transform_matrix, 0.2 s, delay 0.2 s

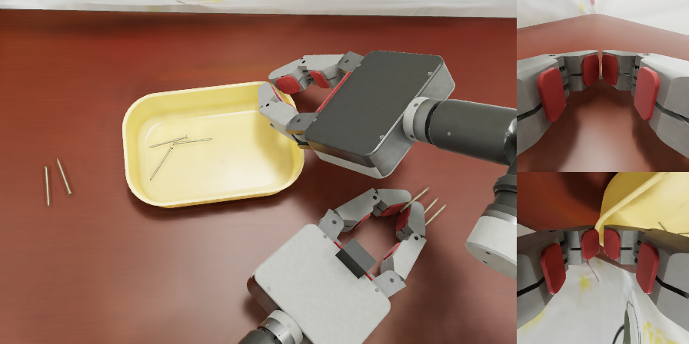R 634 52 58, 47 52 -71, -74 67 0, 9. L 461 -134 28, 59 -72 -35, -77 -63 0, 10. Camera 313 112 769, 27 -5 -96, -6 -100 3
right matrix: -0.479 -0.739 0.474 0.634 -0.528 0.673 0.518 0.052 -0.702 -0.002 -0.713 0.058; gripper: 0.009
left matrix: 0.219 -0.774 0.594 0.461 -0.273 -0.633 -0.724 -0.134 0.937 -0.003 -0.350 0.028; gripper: 0.010

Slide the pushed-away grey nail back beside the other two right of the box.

right matrix: -0.478 -0.740 0.474 0.634 -0.528 0.673 0.517 0.052 -0.702 -0.003 -0.712 0.058
left matrix: 0.244 -0.769 0.591 0.458 -0.296 -0.639 -0.710 -0.134 0.923 -0.002 -0.384 0.024
